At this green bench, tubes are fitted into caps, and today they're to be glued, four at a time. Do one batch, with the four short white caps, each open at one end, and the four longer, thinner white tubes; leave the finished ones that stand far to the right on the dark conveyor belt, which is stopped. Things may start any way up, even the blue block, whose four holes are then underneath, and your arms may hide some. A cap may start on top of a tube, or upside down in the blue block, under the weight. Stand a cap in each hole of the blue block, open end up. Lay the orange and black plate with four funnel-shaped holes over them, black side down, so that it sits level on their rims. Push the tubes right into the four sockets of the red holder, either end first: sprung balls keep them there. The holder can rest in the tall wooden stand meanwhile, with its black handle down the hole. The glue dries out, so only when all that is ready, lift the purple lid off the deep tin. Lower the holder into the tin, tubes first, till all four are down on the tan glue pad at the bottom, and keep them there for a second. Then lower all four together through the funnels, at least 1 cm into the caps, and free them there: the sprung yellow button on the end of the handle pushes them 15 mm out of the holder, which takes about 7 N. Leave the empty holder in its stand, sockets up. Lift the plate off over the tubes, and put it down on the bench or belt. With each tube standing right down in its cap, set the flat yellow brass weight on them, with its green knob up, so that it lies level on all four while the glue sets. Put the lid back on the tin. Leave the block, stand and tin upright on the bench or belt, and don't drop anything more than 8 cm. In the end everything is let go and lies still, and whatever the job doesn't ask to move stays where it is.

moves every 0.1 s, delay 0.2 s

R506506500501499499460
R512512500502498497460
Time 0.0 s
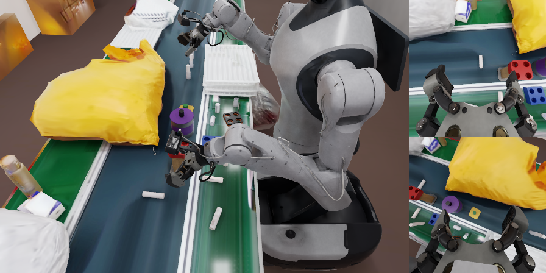C547 R473646522423560478472499596121e584658541 L474672377418556513514498599121e595669366

R526524500503495494460e530488515
R536533500505493492464e541484518
R545543504508492489475
R548547502507491488488
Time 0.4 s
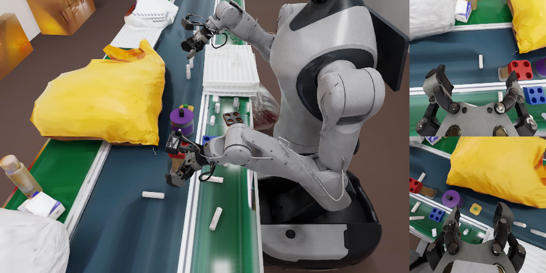C547 R480652521427564476467498594071e591657543 L474672377418556513514498599121e595669366

R549547502506492488500e545482506
R550547501506492487500e546475508
R552548502508491487500
R551547501507491488500
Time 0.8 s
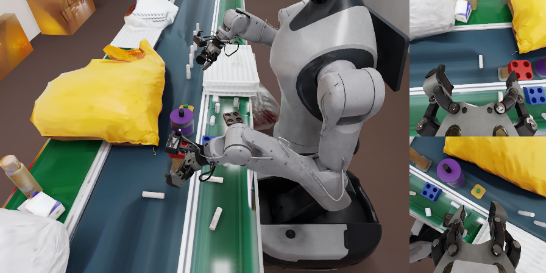C547 R498669522441577475455495589053e608652545 L474672377418556513514498599121e595669366

R551546500506492488500e534478499
R551546500506492488500e531474502
R552547501507491487500
R552547500506491487500
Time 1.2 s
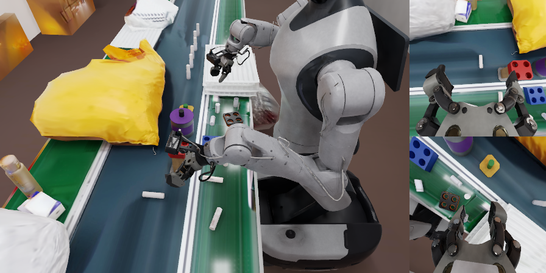C547 R517688522457587477443494582053e622644545 L474672377418556513514498599121e595669366

R548543498505492488500
R544539499505493489500
R532528498503495492500
R523520498501497495500
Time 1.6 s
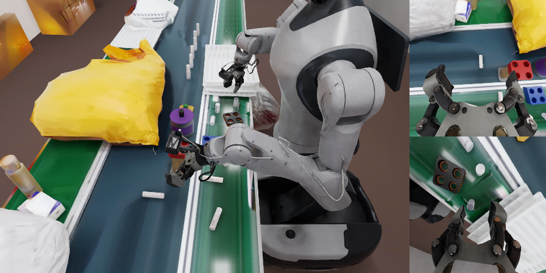C547 R536705522475595482433496574053e630638543 L474672377418556513514498599121e595669366

R511510499
R505504499e500496503
Re499496504
hold
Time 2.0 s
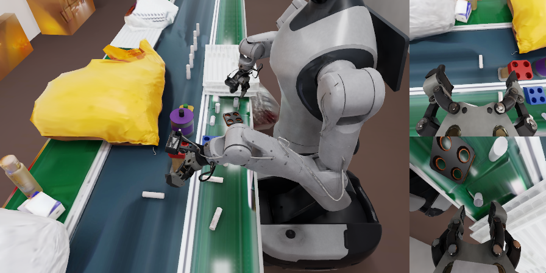C547 R543712522481597483430498571053e633637542 L474672377418556513514498599121e595669366

hold
hold
R500505500
R498510500
R497518500
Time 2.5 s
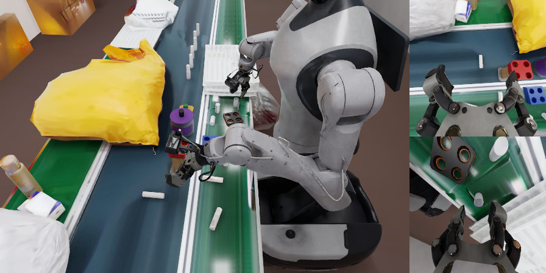C547 R543712522481597483430499571053e632636543 L474672377418556513514498599121e595669366

R495523499
R497520499
R498513499
R498506499500500500460
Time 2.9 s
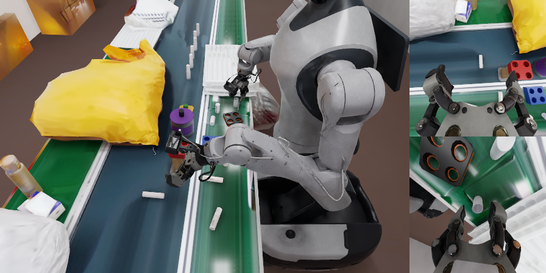C547 R543719522481597483430499571053e630638543 L474672377418556513514498599121e595669366

R499502499500500500460
R499500500500499500460
R500500500501499500476
R500500500501500500476
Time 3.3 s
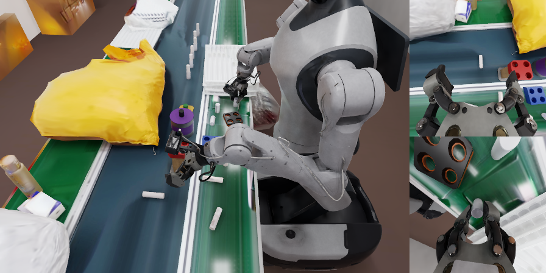C547 R542722522481597483430499571025e630639543 L474672377418556513514498599121e595669366

R500500500500500500476
hold
hold
hold
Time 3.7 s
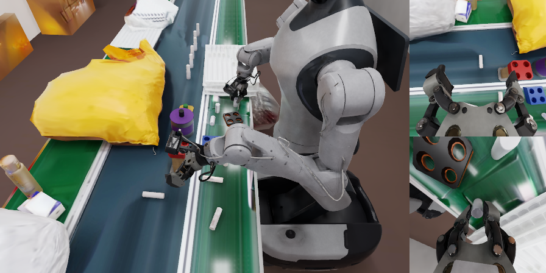C547 R542722522482597483429499571025e629639543 L474672377418556513514498599121e595669366

hold
R499496499
R499492499
R493484490499500502490
R489478482498501503490
R481476467496501504490
R474478457495500506490
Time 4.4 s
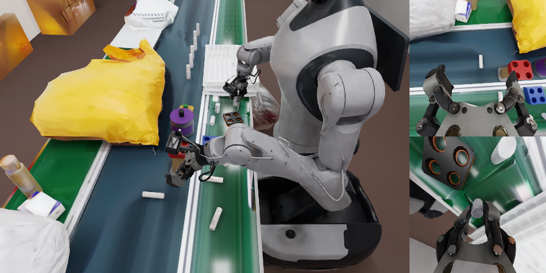C547 R541718519481596482430499571025e629640543 L474672377418556513514498599121e595669366

R469483447494499507490
R467488444493500507490
R466492442493500507490
R466495442493500507490e467530488
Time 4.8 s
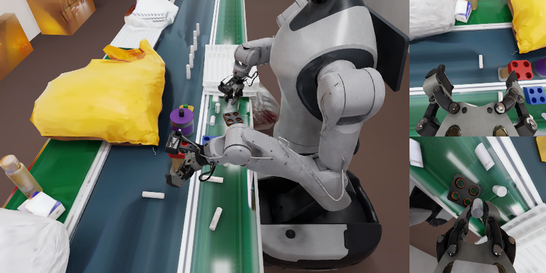C547 R531711502474593476431499572025e623646542 L474672377418556513514498599121e595669366

R466496441493501506490e466530483
R467496442493500506490
R467496440493500507490
R467497441493501507490
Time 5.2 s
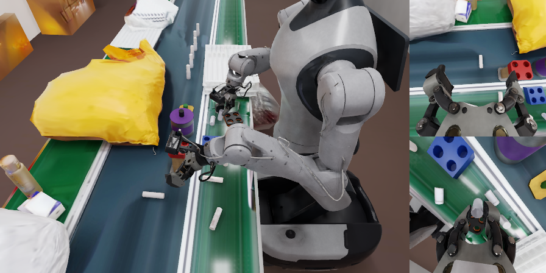C547 R518709481466588469432500573025e611658536 L474672377418556513514498599121e595669366

R472500448493501505490
R477502457494501504490
R485504473497500503490
R492505484
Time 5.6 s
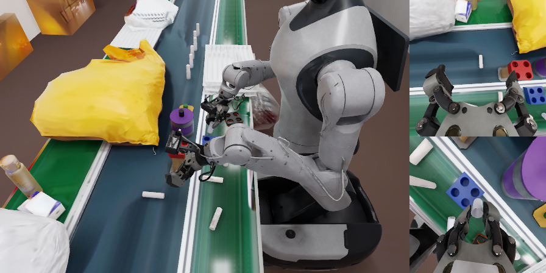C547 R506710460458582462433500574025e601667525 L474672377418556513514498599121e595669366

R496503494
R499500497
hold
hold
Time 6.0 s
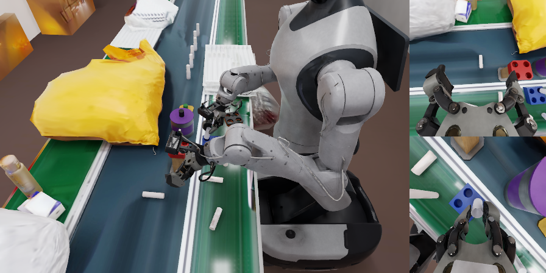C547 R503711455457581460433501574025e598670521 L474672377418556513514498599121e595669366

R499500499
R499501500499500501490
R499502500
R500504501
R500505503
R501506503
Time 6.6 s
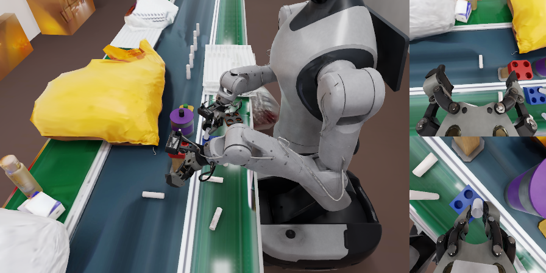C547 R503712454456580459433501574025e598670521 L474672377418556513514498599121e595669366

R502505504
R503504505
R503503504503501497490
R502503502506501494490
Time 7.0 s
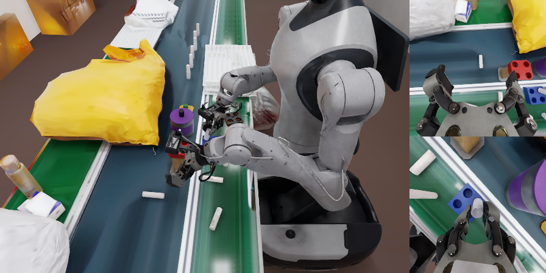C547 R503713455456580459433501574025e598670521 L474672377418556513514498599121e595669366

R498500498508500492490
R495500496509500490490
R493499495509500490490
R493500494509500490490
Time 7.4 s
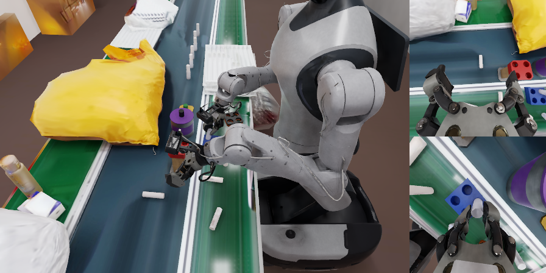C547 R505716456465588468434501575025e594671518 L474672377418556513514498599121e595669366

R493501494508500491490e463499494
R494502494506500493490e458492510
R495504499505499497490
R495507503504499499490
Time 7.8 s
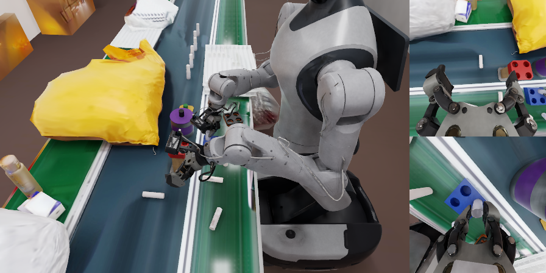C547 R503717454479595478434502575025e581672513 L474672377418556513514498599121e595669366

R498507502
R499506501e490494512
R500503500e490494512
R499501503
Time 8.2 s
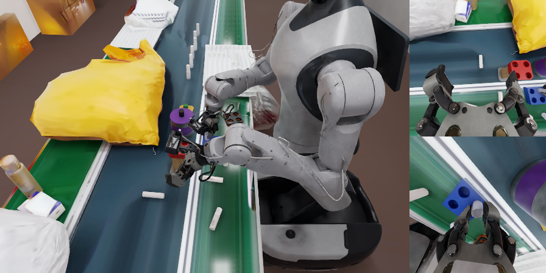C547 R502719454481596482434502575025e575670515 L474672377418556513514498599121e595669366

hold
hold
hold
R499500501500500500518
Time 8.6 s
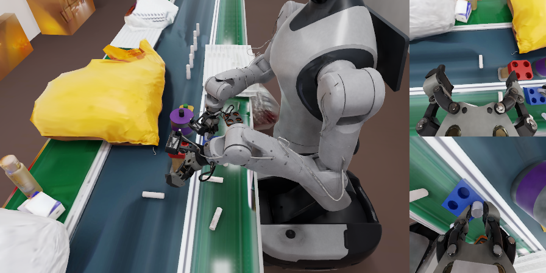C547 R502720454481597482434501575025e572669518 L474672377418556513514498599121e595669366

R500500501500500500518
R500500501500500500515
hold
hold
hold
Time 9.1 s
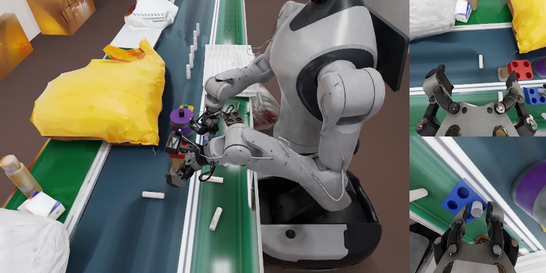C547 R502720454481597482434501575041e572669518 L474672377418556513514498599121e595669366

hold
R501495501
R502490501
R509485502502501497511
R517483503505502495511e453465540
R529491505512502490507
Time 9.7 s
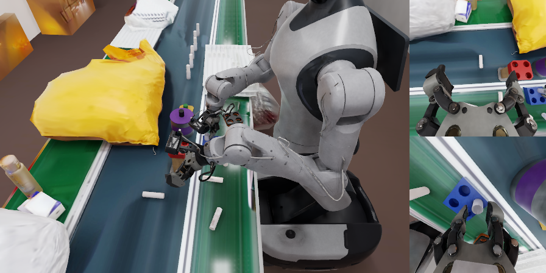C547 R504717454483597482434502575043e569667520 L474672377418556513514498599121e595669366

R540500505518504485500
R544507504520505482500e426443488
R541510502520504483500
R529508499515502488500
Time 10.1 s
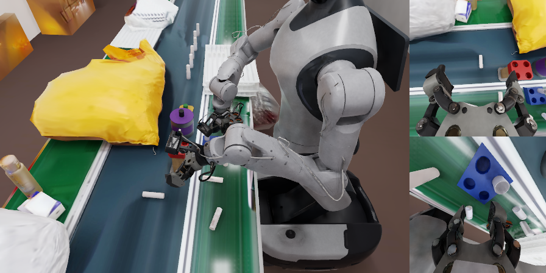C547 R520716453504600497442505581052e546650529 L474672377418556513514498599121e595669366

R521505496509501492500
R509502498504501497500
hold
Re496496497
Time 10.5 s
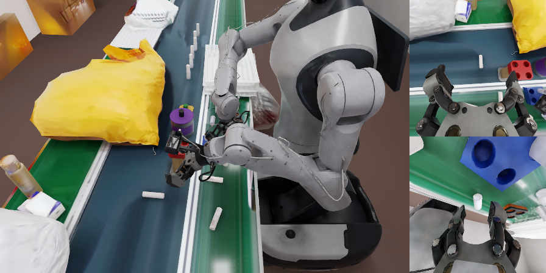C547 R532719452521597514446500584052e533641520 L474672377418556513514498599121e595669366

Re497496498
hold
hold
hold
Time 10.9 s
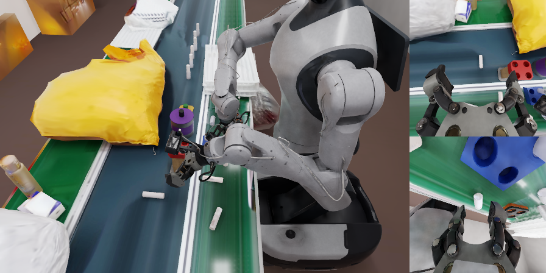C547 R533719452522597515446499584052e532640519 L474672377418556513514498599121e595669366

R500504500
R501507501
R503513503
R505517505501499499500e497497498
R506519506e496495497
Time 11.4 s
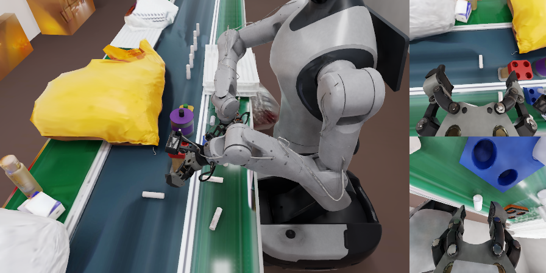C547 R532721452521597514446499584052e532640519 L474672377418556513514498599121e595669366

R502518506
R502513503
R504509502
R502504500500500500460e496496498
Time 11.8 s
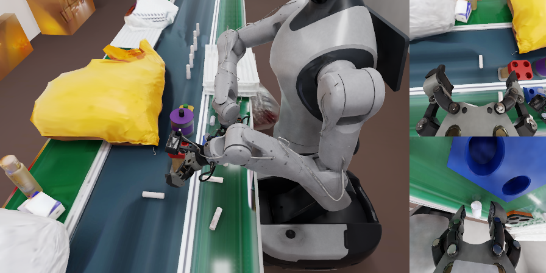C547 R534727454521596515445499584052e532640518 L474672377418556513514498599121e595669366

R501502500500500500460e496494498
R498500501500499500460
R499500500500500500477
R500500500500500500477
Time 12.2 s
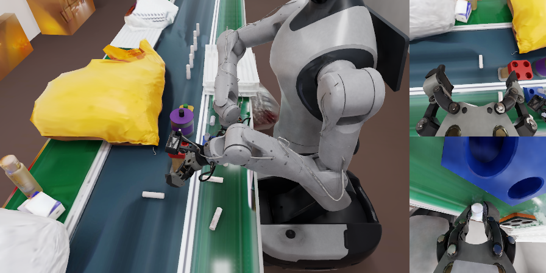C547 R535729454522596515445499584024e531639518 L474672377418556513514498599121e595669366

R500500500500500500477
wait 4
R500496500
R500493500499500501490
R497488500496502505490
R493485500492503509490e504490523
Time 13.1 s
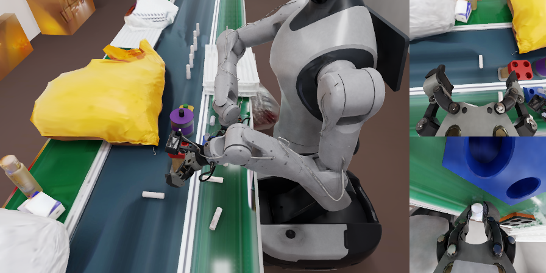C547 R535728454522596515445499583024e531639519 L474672377418556513514498599121e595669366

R488484500487505514490e515494537
R485486502483507519490
R487488503481508520490
R489489505481508520490
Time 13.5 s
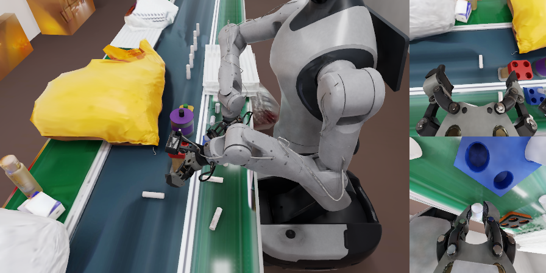C547 R530722453504600500449502586024e535637528 L474672377418556513514498599121e595669366

R489489505481509520490
R490490505481509519490
R490491505481508519490e558508530
R490492506481508520490e555506524
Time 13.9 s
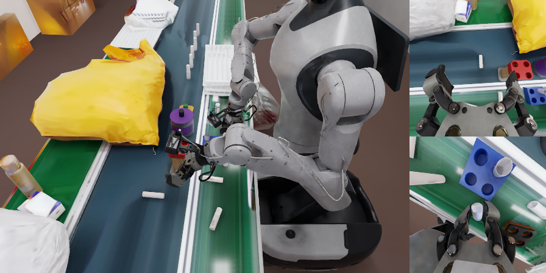C547 R524717453475594476455511589024e550640544 L474672377418556513514498599121e595669366

R492494508481509519490
R492495508482509519490
R489495508482509519490
R490495506482508519490
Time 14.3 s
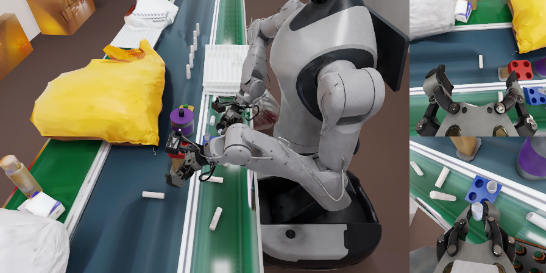C547 R517710453441566454460525588024e572642554 L474672377418556513514498599121e595669366

R491499505485507517490
R492503503488506514490
R495506501492504508490
R498507500496502504490
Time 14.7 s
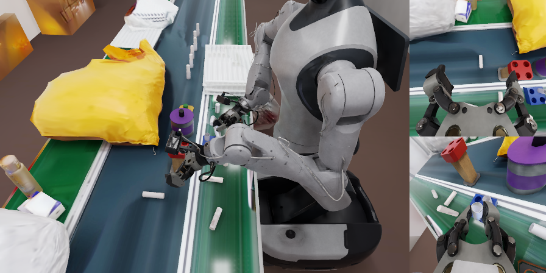C547 R512707456421534449460536585024e579646553 L474672377418556513514498599121e595669366

R499503500
hold
hold
hold
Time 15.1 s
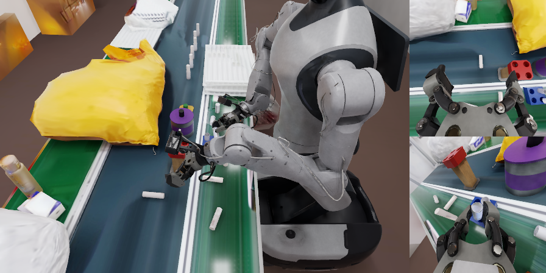C547 R511709456418527449461538584024e581649550 L474672377418556513514498599121e595669366

R500501500
hold
R501503500501500501490
R501504500
R501506501
R501505501500500501490
